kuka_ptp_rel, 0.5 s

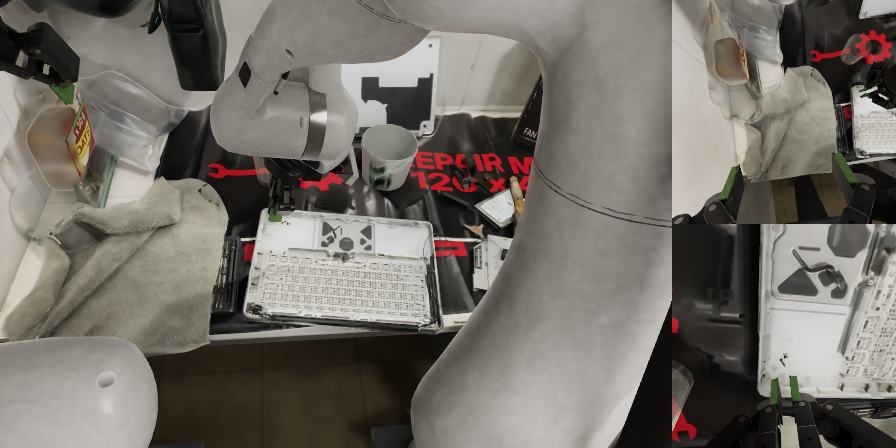R joints 21 16 4 -138 22 156 91, 452 8 46, -2 19 -98, -100 -8 0, 13. L joints 4 -62 5 -162 1 125 10, 345 269 371, 43 -1 -90, -2 -100 0, 87. Camera -125 -5 694, 64 -11 -76, -10 -99 6

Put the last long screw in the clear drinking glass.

R: PTP_REL {A1 -0.02, A2 0.32, A3 0.06, A4 0.01, A5 0.01, A6 0.27, A7 0.00}
L: GRIP(87.4)
